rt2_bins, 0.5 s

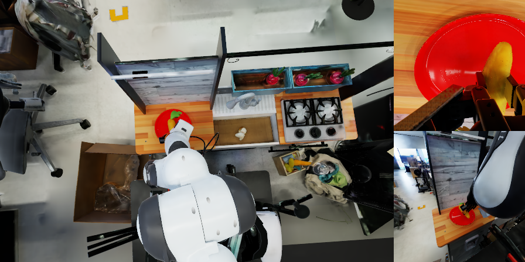R 531 140 73, 32 14 -94, -22 97 7, 22. Camera 385 40 1118, 14 -1 -99, -4 -100 0

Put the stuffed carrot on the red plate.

0 136 136 99 128 128 128 255
